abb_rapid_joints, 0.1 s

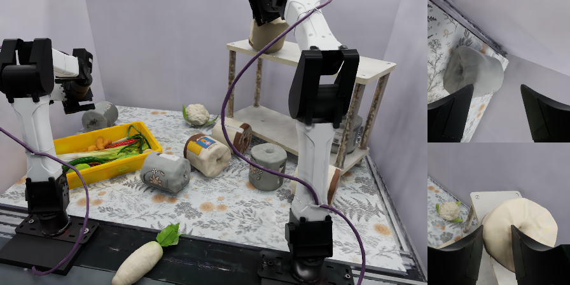R joints 16 107 130 -30 -13 -24, 507 -137 470, 87 48 -12, 49 -79 38, 39. L joints 15 105 78 -21 -31 -111, 465 498 160, 41 65 -64, 47 45 76, 73. Camera -446 -198 597, 84 18 -52, 21 -98 0
T_ROB_R: MoveAbsJ [16.0,106.5,129.7,-30.3,-13.3,-23.7], vmax, fine, tool0;
T_ROB_R: g_MoveTo 38.6;
T_ROB_L: MoveAbsJ [15.1,104.5,77.8,-21.5,-31.4,-111.4], vmax, fine, tool0;
T_ROB_L: g_MoveTo 73.2;

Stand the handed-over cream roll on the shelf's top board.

T_ROB_R: MoveAbsJ [16.1,106.6,130.1,-31.0,-13.3,-23.7], vmax, fine, tool0;
T_ROB_R: g_MoveTo 0.0;
T_ROB_L: MoveAbsJ [15.1,104.7,77.5,-21.0,-31.2,-111.5], vmax, fine, tool0;
T_ROB_L: g_MoveTo 73.8;
